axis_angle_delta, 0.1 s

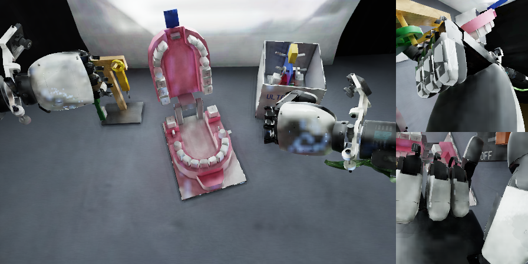R 509 -151 71, 49 -10 -86, -20 -98 0, 33, tips 38 101 70, 40 44 76, 25 72 4, 39 72 -9, 54 69 -26. L 583 290 125, 40 -7 -91, 9 -99 12, 14, tips 32 -89 66, 31 -50 67, 17 -69 6, 32 -69 -7, 46 -70 -20. Camera 180 42 485, 59 3 -81, -1 -100 -5

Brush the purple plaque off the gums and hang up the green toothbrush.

right position: 0.0 0.0 0.0; gripper: 2.9; thumb: 0.0 0.1 0.0; index: 0.0 -0.1 0.0
left position: 0.5 -0.1 -0.4; rotation: -0.75 -0.63 -0.21 0.3; gripper: 0.0; thumb: -0.1 0.0 0.0; index: 0.0 0.0 0.0
